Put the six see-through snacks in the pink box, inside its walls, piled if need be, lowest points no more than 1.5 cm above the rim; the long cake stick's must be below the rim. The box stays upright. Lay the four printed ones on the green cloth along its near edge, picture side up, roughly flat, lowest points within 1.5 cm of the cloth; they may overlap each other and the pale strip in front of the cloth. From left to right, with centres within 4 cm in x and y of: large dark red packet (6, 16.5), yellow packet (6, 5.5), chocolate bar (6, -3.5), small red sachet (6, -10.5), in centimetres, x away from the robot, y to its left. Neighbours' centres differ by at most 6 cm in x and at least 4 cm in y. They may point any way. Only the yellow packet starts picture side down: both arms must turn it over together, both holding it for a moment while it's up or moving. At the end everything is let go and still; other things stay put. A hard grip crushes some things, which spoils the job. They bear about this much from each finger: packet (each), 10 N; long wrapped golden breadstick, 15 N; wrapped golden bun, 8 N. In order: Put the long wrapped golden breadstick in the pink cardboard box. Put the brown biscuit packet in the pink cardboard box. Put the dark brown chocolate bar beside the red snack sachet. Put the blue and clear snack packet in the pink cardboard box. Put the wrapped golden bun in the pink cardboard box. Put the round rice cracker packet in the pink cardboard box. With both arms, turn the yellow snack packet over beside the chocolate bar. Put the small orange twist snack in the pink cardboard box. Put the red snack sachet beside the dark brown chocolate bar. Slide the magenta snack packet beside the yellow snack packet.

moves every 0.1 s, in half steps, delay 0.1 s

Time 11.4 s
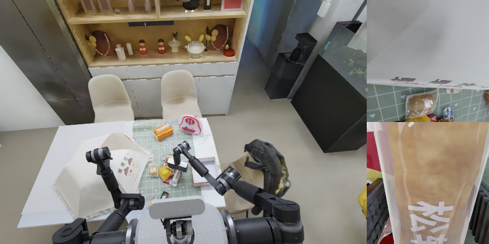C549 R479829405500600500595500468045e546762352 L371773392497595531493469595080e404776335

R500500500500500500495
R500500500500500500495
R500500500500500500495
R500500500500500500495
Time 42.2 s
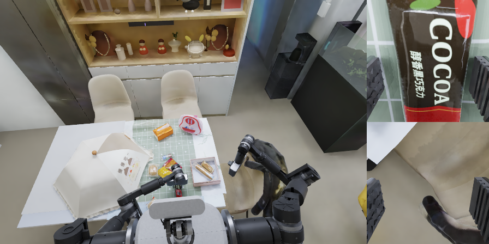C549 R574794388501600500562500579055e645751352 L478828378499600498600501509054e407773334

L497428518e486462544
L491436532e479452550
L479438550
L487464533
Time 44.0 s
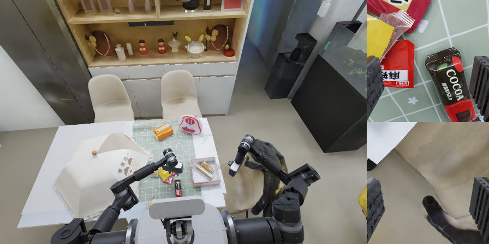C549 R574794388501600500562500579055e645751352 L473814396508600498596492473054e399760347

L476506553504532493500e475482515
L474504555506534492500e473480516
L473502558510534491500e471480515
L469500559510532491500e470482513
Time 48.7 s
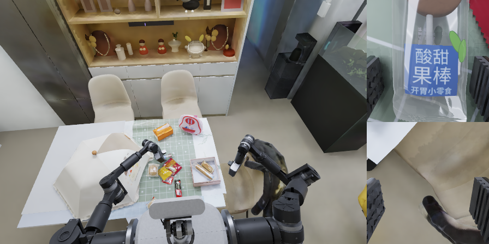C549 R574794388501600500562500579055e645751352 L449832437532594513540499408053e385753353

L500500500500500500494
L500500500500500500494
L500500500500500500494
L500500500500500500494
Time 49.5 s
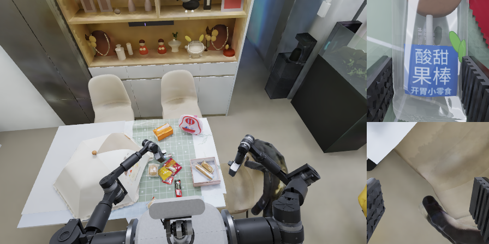C549 R574794388501600500562500579055e645751352 L449832437532594513540499408038e385753353

hold
hold
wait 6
L500500500500500500495
L500500500500500500507
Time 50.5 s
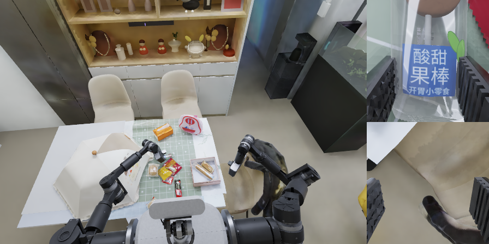C549 R574794388501600500562500579055e645751352 L449832437532594513540499408035e385753353

hold
hold
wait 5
L500460500
L500420500
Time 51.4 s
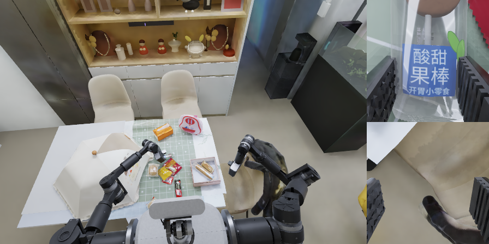C549 R574794388501600500562500579055e645751352 L450831436531594512540499408035e384753353

L510400499
L522396496
L544402487
L561408480
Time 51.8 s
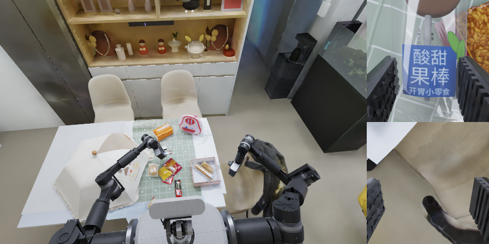C549 R574794388501600500562500579055e645751352 L453812434531594512540498409035e381748355

L540448486
L514482498
hold
hold
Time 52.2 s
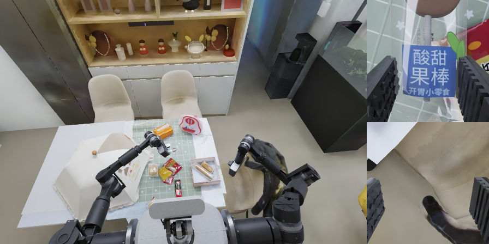C549 R574794388501600500562500579055e645751352 L460803432532594513540499408035e383744358

hold
L504500499e502500499
L517504495500496500500e511500501
L538508489501490502500e521500502
L560512483501488502500e534500503
L576514476501486502500e546500501
L589516470501484502500e554500501
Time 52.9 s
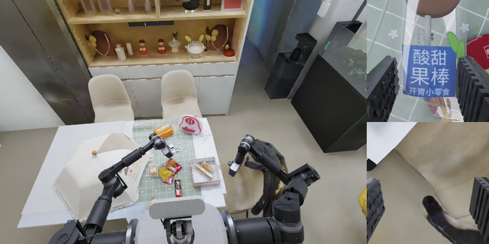C549 R574794388501600500562500579055e645751352 L468804431529594516548500412035e387744358

L601516462502482499500e560498499
L610514456503482497500e562498497
L615514450503482497500e565498496
L617512443503482497500e571498492
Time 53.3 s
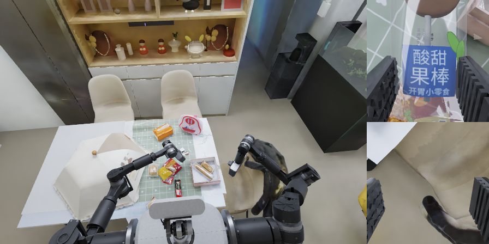C549 R574794388501600500562500579055e645751352 L488807424527594522561501421035e399744357

L617510437505484494500e568498491
L613508436504486491500e563498488
L604508434504488491500e559496487
L594506437504488491500e555496488
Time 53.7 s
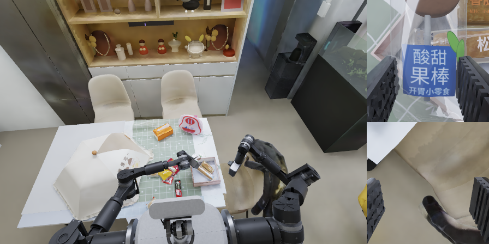C549 R574794388501600500562500579055e645751352 L511809412528592528572499430035e412743356

L583504441502490491500e549496488
L567502449500494494500e540496488
L550502463501496496500e531496491
L529502477e517498495
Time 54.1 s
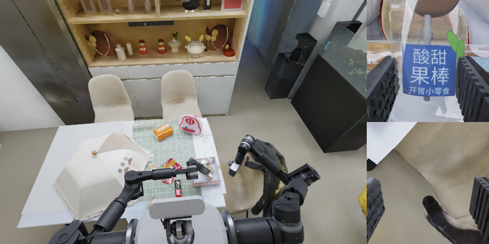C549 R574794388501600500562500579055e645751352 L526810401531590531577496436035e420743353

L512500490e506500498
hold
hold
hold
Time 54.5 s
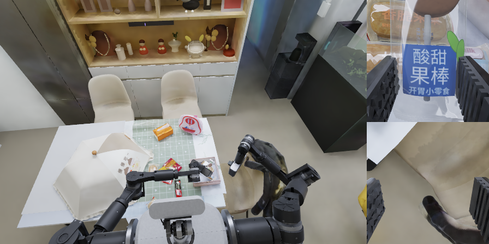C549 R574794388501600500562500579055e645751352 L529810399532589532577495436035e423742353

hold
L500512500
L500524500
L499530498499498498500
L499530498
L499532498
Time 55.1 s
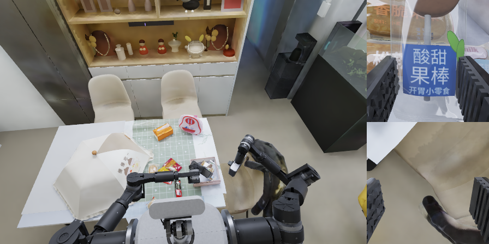C549 R574794388501600500562500579055e645751352 L530814399533589532577495436035e423744352

L498532499e500500500
L499528498e501498502
L498516501500500500514
L498504501500500500512
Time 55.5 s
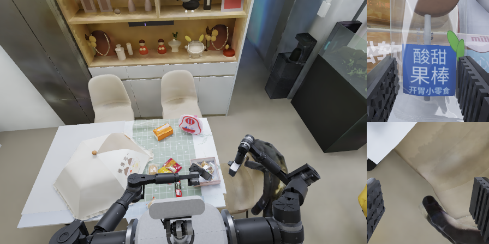C549 R574794388501600500562500579055e645751352 L530820398533589531577494436039e423746351

hold
hold
hold
hold
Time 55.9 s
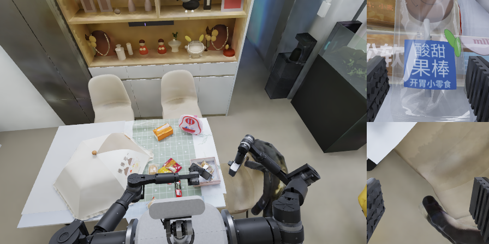C549 R574794388501600500562500579055e645751352 L530821399533589532577494436048e422745351

L486466489
L474430476
L462412490502500499533
L454412505502500499533
L469446509502500499518
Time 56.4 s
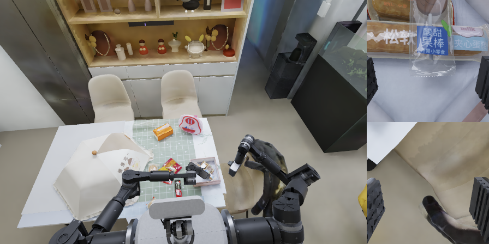C549 R574794388501600500562500579055e645751352 L524808395532589532577495436071e416742355

L490482507e487482512
Le497490505
hold
hold
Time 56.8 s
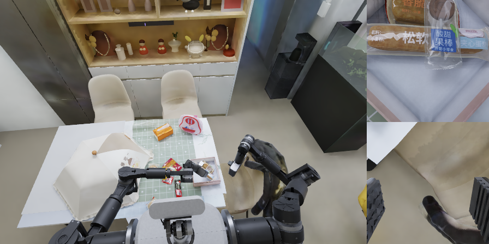C549 R574794388501600500562500579055e645751352 L521803396533589532577495436080e412738358

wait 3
L478504511496494501500e486504502
L413514536489480505500e449514504
L330528562481462507500e399528504
L261538574476446511500e360536497
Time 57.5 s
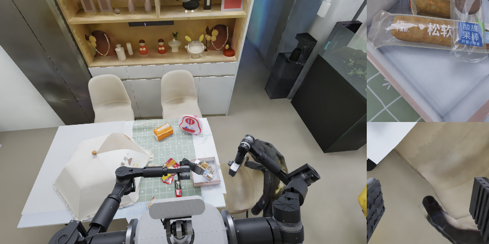C549 R574794388501600500562500579055e645751352 L509804401527591531583494444080e404740358

L216538564473438514500e339538482
L206532542473438514500e335536469
L224524518475444514500e347528459
L275516499481456512500e378520458
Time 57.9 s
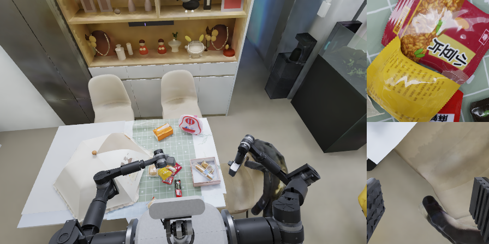C549 R574794388501600500562500579055e645751352 L453811411506598520599497485080e375747355

L358508493490472507500e423510470
L443504496496490501500e467504487
L487502500
hold
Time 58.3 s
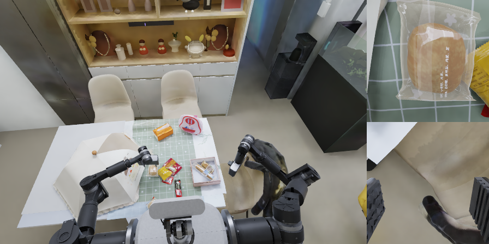C549 R574794388501600500562500579055e645751352 L428812411499599513600500502080e360749350

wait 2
L507524502e510508499
L516570506500502500500e523524493
L518580503e526530490
L510544497e515518494
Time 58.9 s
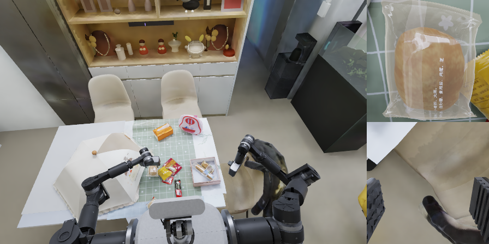C549 R574794388501600500562500579055e645751352 L430820412500599514600500501080e362751349

L503512497
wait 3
L498502501
L498504501501502502500
L498504501
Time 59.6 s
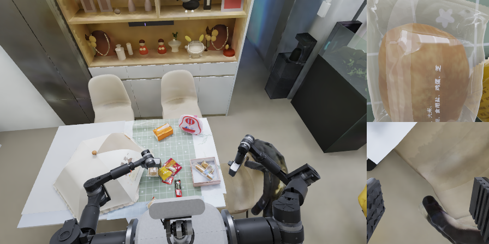C549 R574794388501600500562500579055e645751352 L431824411500599513600500500080e364753348

L498504501
L498504501
L498506501
L499506502
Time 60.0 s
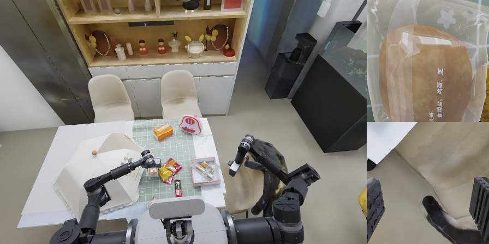C549 R574794388501600500562500579055e645751352 L431825411499599513600501500080e364753348

L501506502
L500504500
L500504500
L500506500
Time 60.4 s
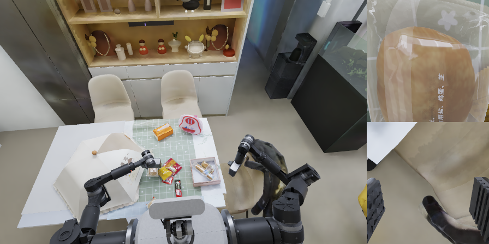C549 R574794388501600500562500579055e645751352 L431826412499599513600501500080e364754348

L498506501
L498504501
L500504500
L500506500
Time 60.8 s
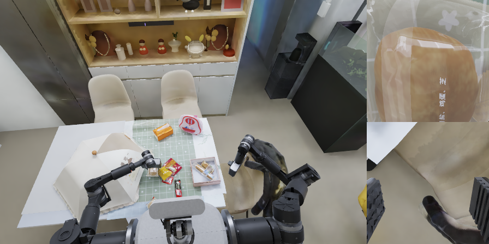C549 R574794388501600500562500579055e645751352 L431827412499599513600501500080e364754348

L501506502
L499506502
L498504501
L500504500
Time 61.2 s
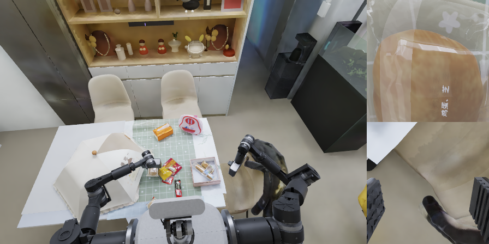C549 R574794388501600500562500579055e645751352 L431828412499599514600501500080e365754348

L500506500
L500506500
L500506500
L500500500
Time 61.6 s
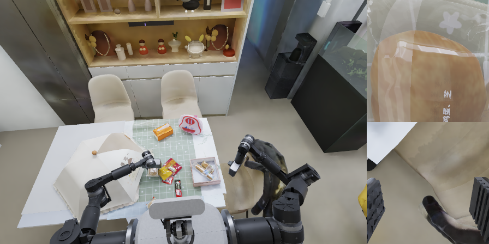C549 R574794388501600500562500579055e645751352 L431828412499599514600501500080e365755348

L500500500
L500500500
L500498500
L498496499
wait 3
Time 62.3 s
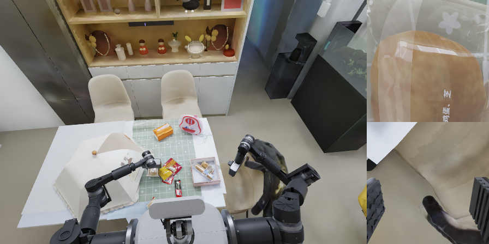C549 R574794388501600500562500579055e645751352 L431828412499599514600501500080e365755348

hold
L500500500500500500495
L500500500500500500495
hold
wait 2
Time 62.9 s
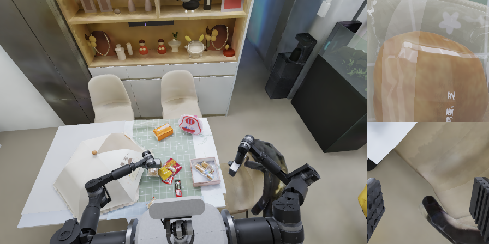C549 R574794388501600500562500579055e645751352 L431828412499599514600501500077e365755348

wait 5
L500500500500500500495
L500500500500500500495
hold
hold
hold
L500500500500500500508
hold
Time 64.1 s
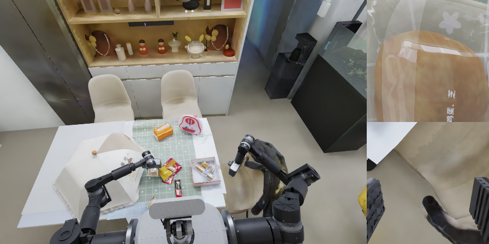C549 R574794388501600500562500579055e645751352 L431828412499599514600501500076e365755348

hold
hold
L500460500
L500420500
